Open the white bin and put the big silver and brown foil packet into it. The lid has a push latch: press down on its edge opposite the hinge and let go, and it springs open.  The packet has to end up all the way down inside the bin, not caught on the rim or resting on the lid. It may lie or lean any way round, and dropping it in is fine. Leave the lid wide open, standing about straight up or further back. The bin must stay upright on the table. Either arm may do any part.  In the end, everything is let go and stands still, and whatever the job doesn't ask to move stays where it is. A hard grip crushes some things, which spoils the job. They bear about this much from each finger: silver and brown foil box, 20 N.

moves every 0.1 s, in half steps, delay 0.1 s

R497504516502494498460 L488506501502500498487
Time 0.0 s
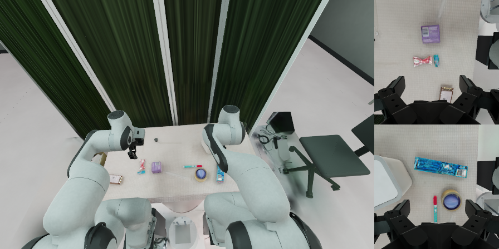C552 R542706366499600498502498400085e546620249 L416705359500600499507499400085e422620242

R493508532504488494460 L474514502502502498487
R484522573503474488460 L440534501502504494490
R479532603502464482460 L418548501501506492500
R473542626504458480460 L400564500501506488500
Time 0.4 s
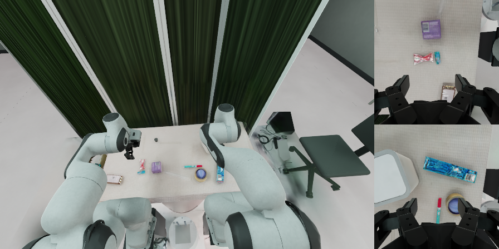C552 R540708375505600501516501401058e546617257 L408710359503600500505500400072e421620243

R475544628506454480460 L398570499501508488500
R478542617507456483460 L402576494501508488500
R481542609507460483464 L405580490499508490500
R485532579505472488473 L409584486499508490500
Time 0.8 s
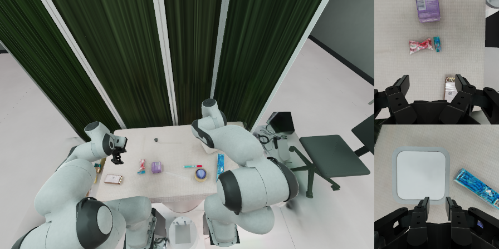C552 R534718400516598509547501412022e543612283 L388724358511599500500500400072e417616254

R490520549503484492483 L411586484499508488500
R500504518502494496492 L415588479501508488500
R501500506 L418588477501508488500
L430584476501506488500
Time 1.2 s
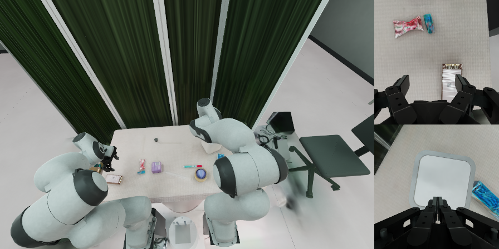C552 R532721409520597514556500417001e542613294 L369742353519598498494500400072e410613272

L434578476499506490500
L455554484499504494500
L473534492500502496500
L492510501
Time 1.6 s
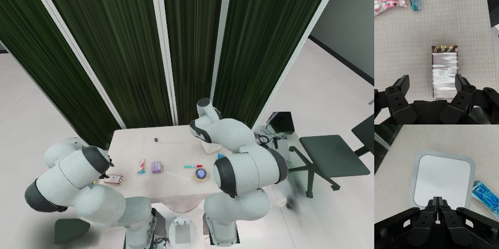C552 R532721409520597514556500417001e542613294 L358756348525597497490499400072e405614290

L496502500
hold
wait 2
R514506495 L493508491
R527512488 L486514481
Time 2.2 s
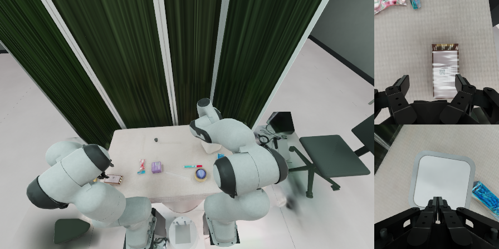C552 R533721409520597514556500417001e542613293 L357757348526597497490500400072e405615293

R554524478 L479540468
R569532472 L477562462
R560534477 L490568477
R539530485 L502560496
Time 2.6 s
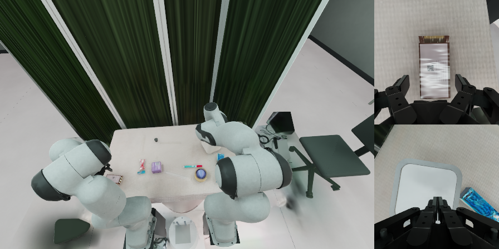C552 R544727405520597513556500417001e544612292 L353766341526597497490500400072e403617299

R512530495 L509540511
R506538499 L504534502
R502540500 L498518498500498500482
R502534502 L498506500500498500482
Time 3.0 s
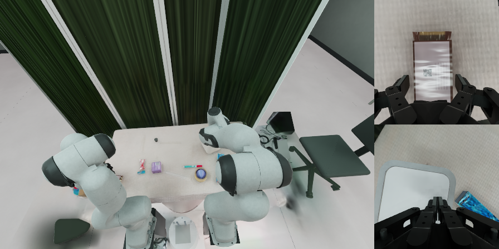C552 R547734403520597514556500417001e544613293 L355774341526597497490500400070e402621309

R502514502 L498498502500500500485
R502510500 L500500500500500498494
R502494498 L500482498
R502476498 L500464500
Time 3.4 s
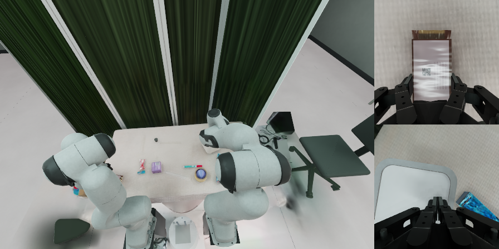C552 R547735403520597514556501417001e544613293 L355774341526597497491500400054e402620307

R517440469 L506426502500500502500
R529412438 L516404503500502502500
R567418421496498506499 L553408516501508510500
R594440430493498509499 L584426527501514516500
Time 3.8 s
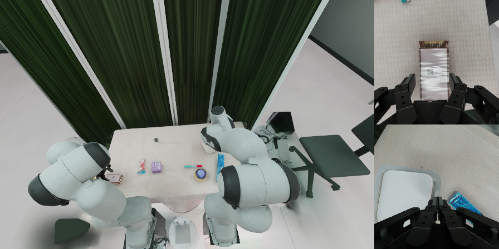C552 R551725398521597514556500417001e545612283 L356762343525597498490500401054e404615294

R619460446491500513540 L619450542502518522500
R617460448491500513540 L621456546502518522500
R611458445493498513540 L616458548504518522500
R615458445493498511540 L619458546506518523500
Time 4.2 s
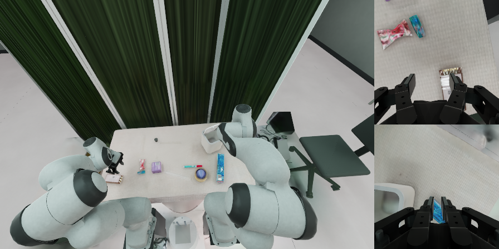C552 R576713383513599508556500417017e548614266 L379747352510599498476500403054e411613268

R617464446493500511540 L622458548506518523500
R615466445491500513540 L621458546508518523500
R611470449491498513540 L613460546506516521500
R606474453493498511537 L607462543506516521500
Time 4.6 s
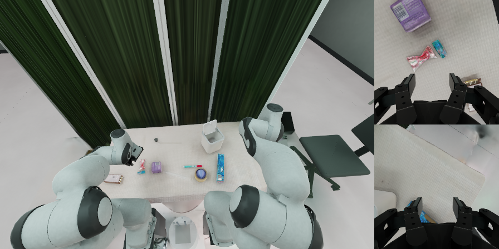C552 R601705371505600503556500417052e550615262 L405738362494600503462500408054e416614260

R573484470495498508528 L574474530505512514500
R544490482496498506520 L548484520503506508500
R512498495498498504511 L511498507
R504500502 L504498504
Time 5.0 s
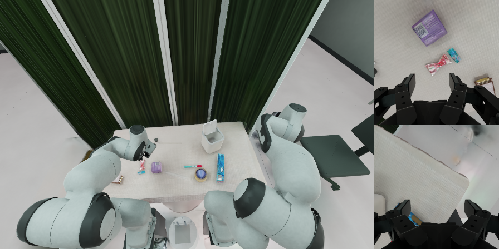C552 R615702365501600500556499417084e552615264 L419733368486599507455500411054e418614260

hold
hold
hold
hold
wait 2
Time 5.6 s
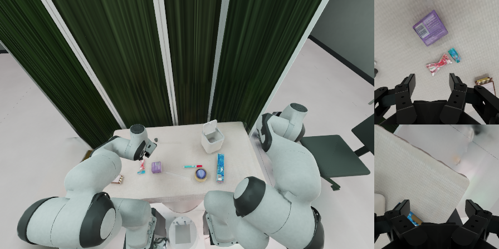C552 R615702365500600500557500418085e552615265 L419733368486599507455500411054e418614261

hold
L486504499498498498518
L472506498498496496518
L434514494495492488515
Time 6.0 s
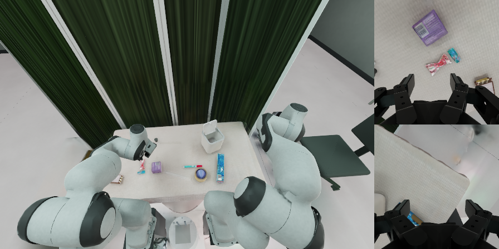C552 R615702365500600500557500418085e553615265 L418734368486599506456499410061e418614261

L410520492494488481507
L387526486490486475500
L385528486490486475500
L387530478492486473500
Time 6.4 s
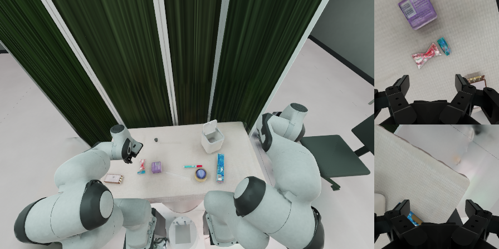C552 R615702365500600500557500418085e553615265 L398738365499600500465499406072e415613266

L388534475492486473500
L395536463494486473500
L395538459494484473500
L400540451496484474500
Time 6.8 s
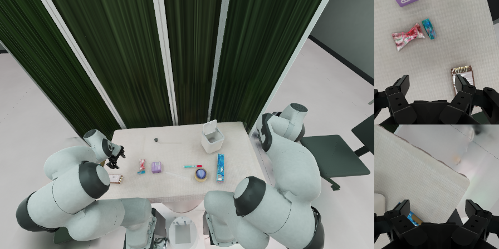C552 R615702365500600500557500418085e553615265 L375745358518598495476499403072e409613278

L400540445496486474500
L412538446496486476500
L424534449498488476500
L451524464499492484500
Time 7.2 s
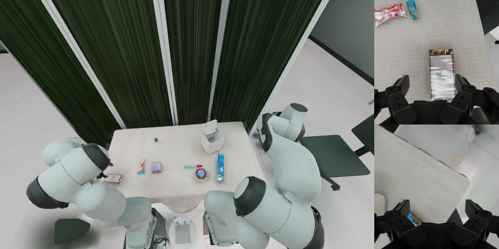C552 R615702365500600500557500418085e553615265 L356754346536593494487499401072e404615294

L468516477501494490500
L492504495
hold
hold
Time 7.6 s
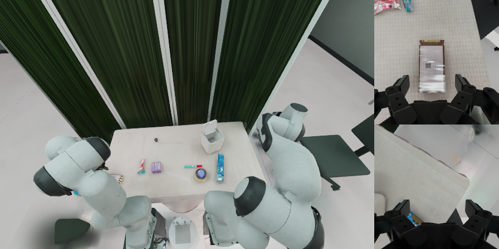C552 R615702365500600500557500418085e553615265 L350757342542591495491499400072e401618302

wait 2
L504512500
L508526499
L514552497
L518568500
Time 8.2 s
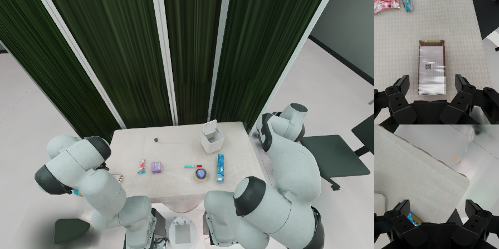C552 R615702365500600500557500418085e553615265 L351760342542591496491500400072e400619304

L516562499500502500500
L510550501
L506532501
L506530501
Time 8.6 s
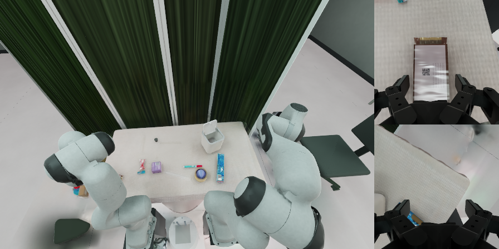C552 R615702365500600500557500418085e553615265 L355771341542591495490499400072e399623313

L504518500502500500481
L500508500502500500481
L498498500500500500484
L498498500500500500493
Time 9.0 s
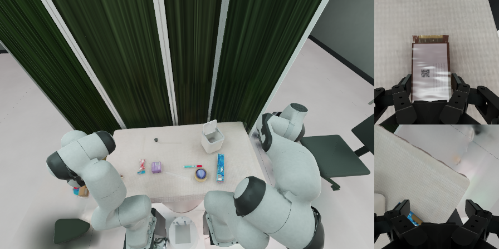C552 R615702365500600500557500418085e553615265 L355774342542591496490500400056e398625315

L500500500
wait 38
L500490500
L500478500
L502468500
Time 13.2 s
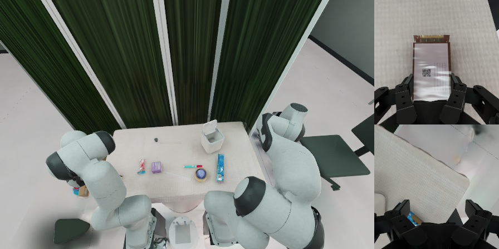C552 R615702365500600500557500418085e553615265 L355774341542591496490500400053e398625315

L502466498
L504482496
L502494498
L504500498
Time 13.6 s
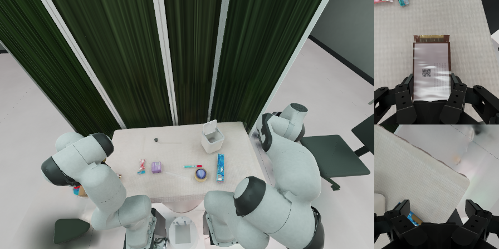C552 R615702365500600500557500418085e553615265 L355768342542591496490500400053e399622310

hold
hold
L516492505500502504500
L531486511501504506500
L572468528503510512500
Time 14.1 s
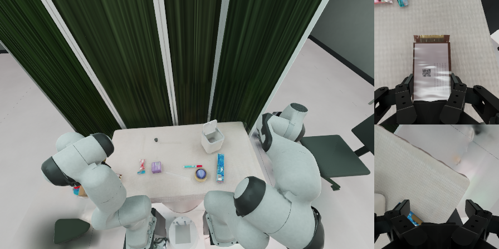C552 R615702365500600500557500418085e553615265 L355768342542591495490500401053e400622310

L595456534502516518500
L617446544504518522500
L619446544504518522500
L615448542504518522500
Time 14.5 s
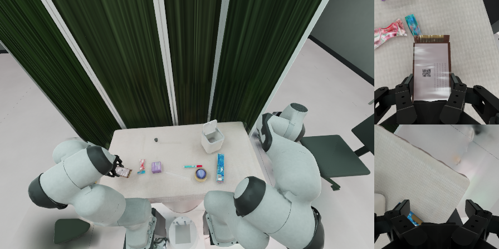C552 R615702365500600500557500418085e553615265 L377759351528596494477500403053e408614289

L617448546506518523500
L619450546508518523500
L619452544508518521500
L617452546506518521500
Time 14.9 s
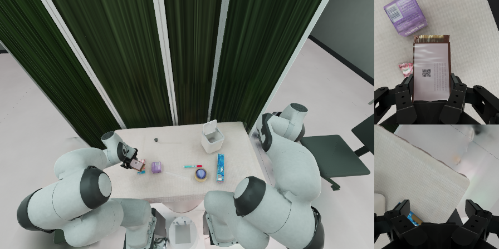C552 R615702365500600500557500418085e553615265 L401748360512599496463501407053e412613273

L616450548508518521500
L616448548508518521500
L617450546510518521500
L616452548510516519500
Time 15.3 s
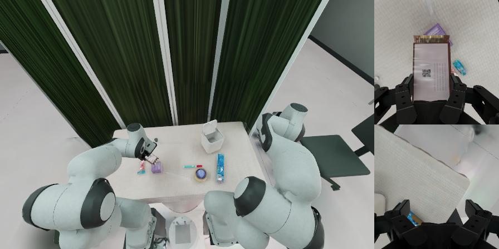C552 R615702365500600500557500418085e553615265 L426738370497600502450500413053e417612270

L616454550510516519500
L618456550510518519500
L618456552512518519500
L618456552514518519500
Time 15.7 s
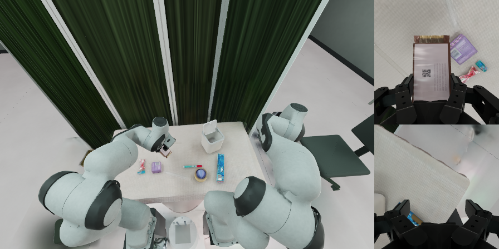C552 R615702365500600500557500418085e553615265 L448729379486599510440500420053e421612274

L616458552514518519500
L618458552515518517500
L618458554515516517500
L618460554515516515500
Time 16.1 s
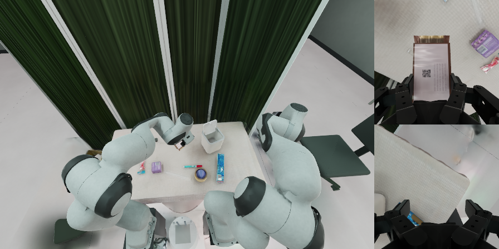C552 R615702365500600500557500418085e553615265 L477719391476594526428501431053e429613285

L622462554517518515500
L624464555517518515500
L622464554517516515500
L624466557517518513500
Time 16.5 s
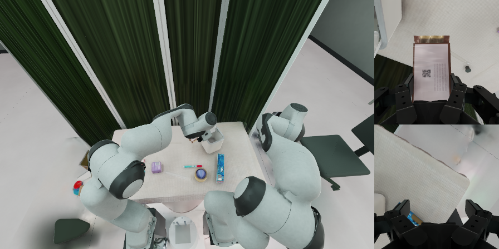C552 R615702365500600500557500418085e553615265 L502711401471587540419500441053e437617300

L624468557519518514500
L622478550519516512500
L623486546519516512500
L596520528513512507500
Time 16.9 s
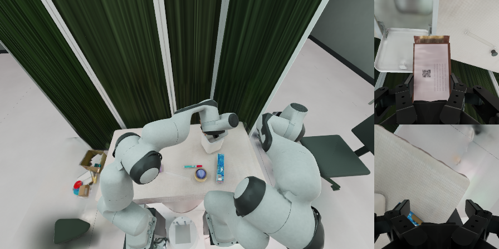C552 R615702365500600500557500418085e553615265 L528706412470578555412500453053e449626313

L567548514510508505500
L533574495506504502500
L517580485
L508584477
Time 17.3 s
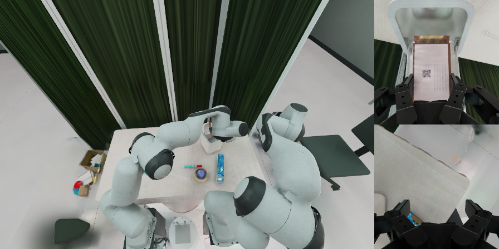C552 R615702365500600500557500418085e553615265 L541717413471573562409500458053e459635319

L510584479
L509566485
L507548491
L502514498
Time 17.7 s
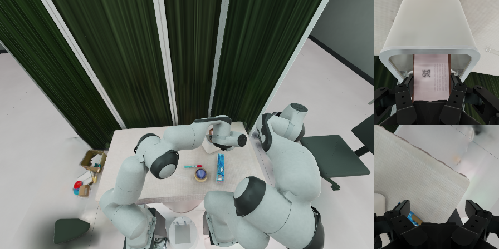C552 R615702365500600500557500418085e553615265 L543733409471573562409500458053e462639321

hold
L500496502
hold
hold
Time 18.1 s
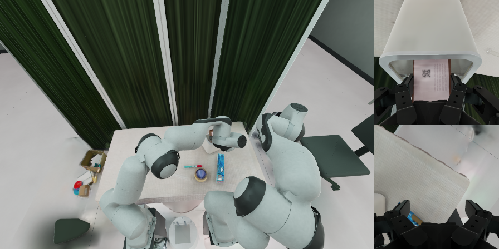C552 R615702365500600500557500418085e553615265 L543734409471573562409500458053e463640321

hold
L500500500500500500532
L500500500500500500532
L500488496494500498529
L502478494488500495521
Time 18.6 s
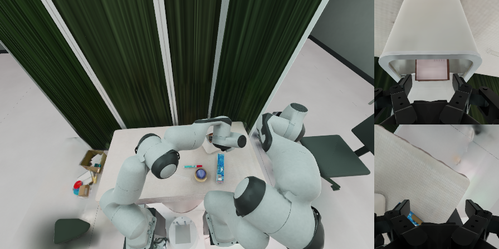C552 R615702365500600500557500418085e553615265 L543734409471573562409500458068e462639321

L505450486475500490513
L507430483465500485500
L508420481459500483500
L506422480461500483500
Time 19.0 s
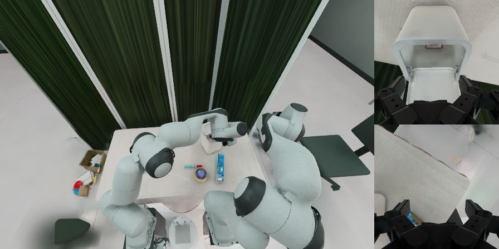C552 R615702365500600500557500418085e553615265 L544723406478585547409500458085e458636321

L507452483471500488500
L505470486481500492500
L503492490492500497500
L502500496
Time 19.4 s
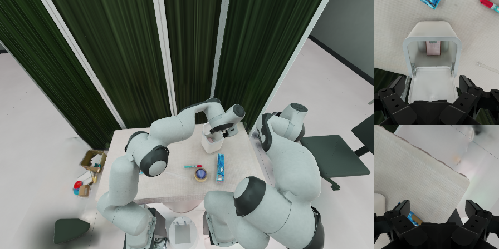C552 R615702365500600500557500418085e553615265 L545713403485594532409500458085e454633321

hold
hold
hold
hold
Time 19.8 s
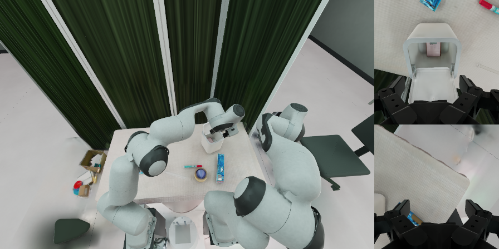C552 R615702365500600500557500418085e553615265 L545713403486594531409500458085e453633321

hold
hold
hold
hold
hold
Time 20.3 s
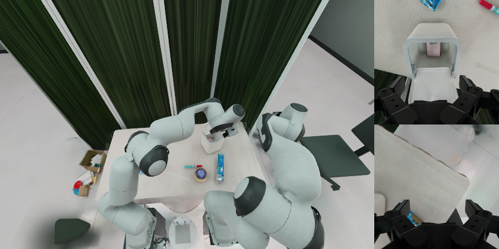C552 R615702365500600500557500418085e553615265 L545713403486594531409500458085e453634321

hold
hold
hold
hold
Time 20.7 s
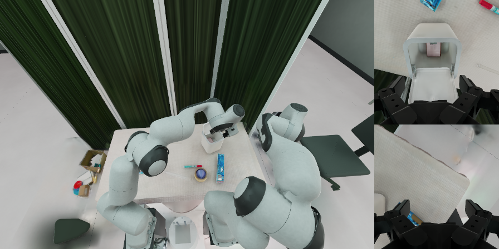C552 R615702365500600500557500418085e553615265 L545713403486594531409500458085e453634321

hold
hold
hold
hold
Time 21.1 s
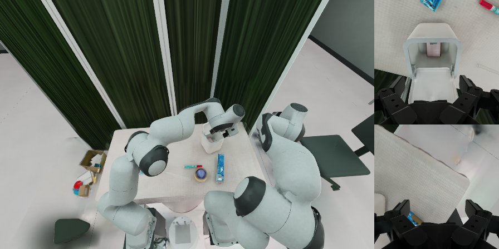C552 R615702365500600500557500418085e553615265 L545713403486594531409500458085e453634321

done
